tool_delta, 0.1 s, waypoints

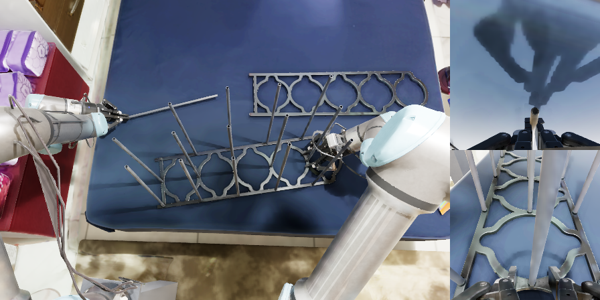R 239 1082 355, -66 74 -9, -14 0 99, 43. L -436 1071 530, 71 68 18, -24 -1 97, 8. Camera 1104, -5 94 34, 100 5 0

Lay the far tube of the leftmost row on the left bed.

R500500500500500501499 L503500503501500500492
